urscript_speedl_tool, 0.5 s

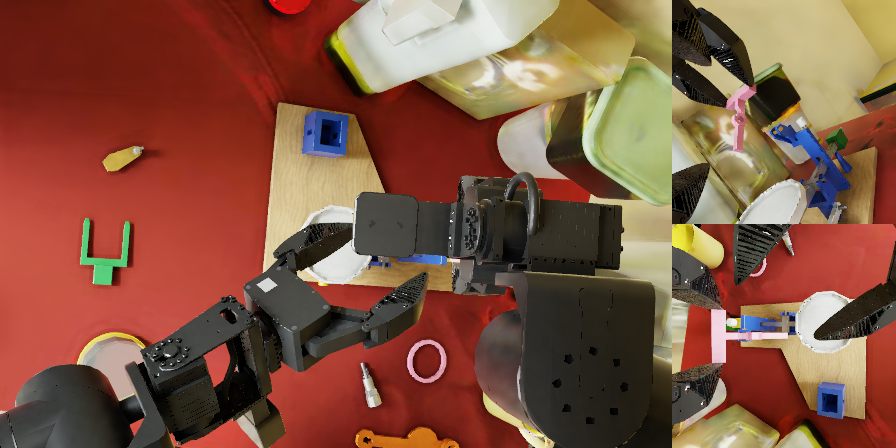R 391 646 -2, 31 95 0, 7 -2 100, 54. L 325 659 -14, 88 16 46, -39 79 47, 92. Camera 868, 37 93 1, 93 -37 0

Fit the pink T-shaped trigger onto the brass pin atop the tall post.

speedl(in_tool([0.000, 0.000, 0.000, 0.00, 0.00, 0.00]), a=5) # right
rq_move(217) # right
speedl(in_tool([0.077, -0.060, -0.039, 0.62, 0.60, 0.39]), a=5) # left
rq_move(1) # left
